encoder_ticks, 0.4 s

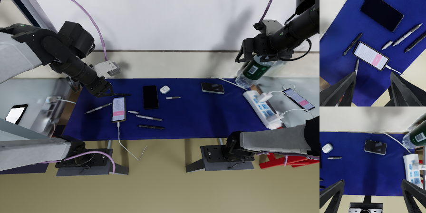R joints -12 75 90 -79 -6 -12, 274 -350 303, 45 2 -90, 3 -100 -1, 90. L joints -21 70 64 -65 7 29, 234 200 198, 26 -23 -94, -77 -64 -6, 56. Camera -87 -1 563, 53 -3 -85, -3 -100 1
1911,2901,3074,1144,1977,1914,90,1810,2843,2779,1305,2128,2377,56

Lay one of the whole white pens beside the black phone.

1911,2901,3074,1144,1977,1914,90,1714,2896,2741,1366,2150,2449,48
